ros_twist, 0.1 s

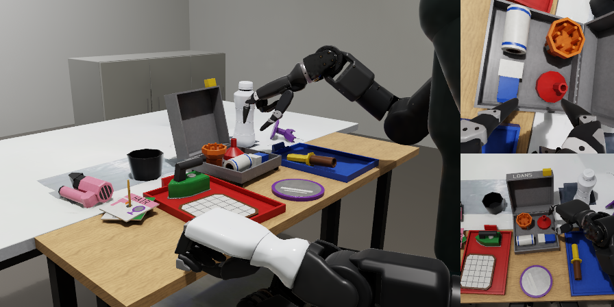R 511 -28 106, 16 43 -89, 93 22 28, 44, tips 21 65 204, 17 126 203, 3 69 135, -20 76 137, -43 84 138. L 254 395 31, 79 8 -61, 57 24 78, 17, tips 7 93 183, 9 132 180, 20 97 133, 42 104 129, 65 111 125. Camera -164 746 349, 67 -68 -29, -72 -70 0

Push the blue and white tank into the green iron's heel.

right_twist: {linear: {x: -0.042, y: -0.006, z: -0.045}, angular: {x: 0.37, y: 0.58, z: -0.15}}
right_gripper: {position: 0.050}
right_thumb: {thumb_x: 0.000, thumb_y: 0.000, thumb_z: 0.000}
right_index: {index_x: 0.000, index_y: 0.000, index_z: 0.000}
right_middle: {middle_x: 0.000, middle_y: 0.000, middle_z: 0.000}
right_ring: {ring_x: 0.000, ring_y: 0.000, ring_z: 0.000}
right_little: {little_x: 0.000, little_y: 0.000, little_z: 0.000}
left_twist: {linear: {x: 0.000, y: 0.000, z: 0.000}, angular: {x: 0.00, y: 0.00, z: 0.00}}
left_gripper: {position: 0.020}
left_thumb: {thumb_x: 0.000, thumb_y: 0.000, thumb_z: 0.000}
left_index: {index_x: 0.000, index_y: 0.000, index_z: 0.000}
left_middle: {middle_x: 0.000, middle_y: 0.000, middle_z: 0.000}
left_ring: {ring_x: 0.000, ring_y: 0.000, ring_z: 0.000}
left_little: {little_x: 0.000, little_y: 0.000, little_z: 0.000}
